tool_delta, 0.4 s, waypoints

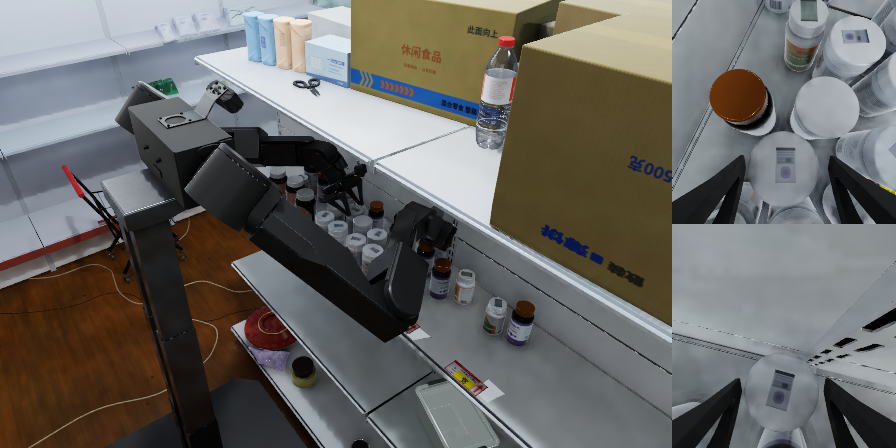R 269 786 1082, 43 75 51, 76 1 -65, 65. L 51 780 1226, 50 79 -36, -56 -2 -83, 65. Camera 870, 0 56 83, 100 0 0

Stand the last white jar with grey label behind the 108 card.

R497501505500500500501 L497515444510513492512
